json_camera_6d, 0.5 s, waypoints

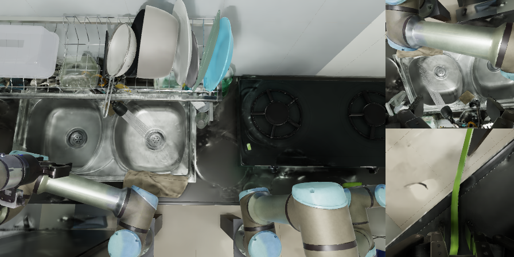R 644 296 1255, -2 23 97, -75 -65 14, 32. L -395 101 828, 16 1 99, -97 -19 16, 87. Camera 1295, 2 -23 -97
{"right": {"position": [0.644, 0.296, 1.255], "rotation": [-0.663, 0.726, -0.183, -0.748, -0.649, 0.138], "gripper": 0.032}, "left": {"position": [-0.395, 0.101, 0.828], "rotation": [-0.185, 0.982, 0.020, -0.970, -0.186, 0.159], "gripper": 0.087}}

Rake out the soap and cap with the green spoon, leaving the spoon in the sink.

{"right": {"position": [0.598, 0.334, 1.199], "rotation": [-0.770, 0.637, -0.047, -0.635, -0.771, -0.055], "gripper": 0.032}, "left": {"position": [-0.395, 0.101, 0.829], "rotation": [-0.185, 0.983, 0.020, -0.970, -0.186, 0.159], "gripper": 0.087}}
